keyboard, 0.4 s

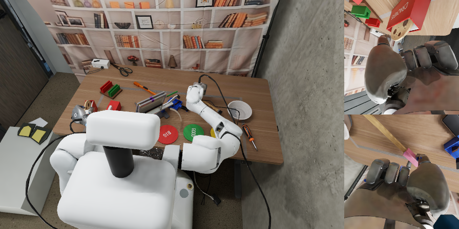R 156 1020 954, 3 100 3, -62 5 -78, 18, tips -61 -153 229, -58 -179 229, -31 -148 132, -10 -150 128, 9 -157 121. L -524 951 783, -1 72 69, -100 -7 6, 28, tips -59 151 217, -58 190 218, -28 156 122, -8 158 118, 12 163 109. Camera 1106, 0 79 61, 100 0 0

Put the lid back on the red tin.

R> d6 f41 w5 k4 e2 l3 x18 L> d22 r1 w6 k2 e11 j2 z9 thumb -1 -2 0 index -1 2 0
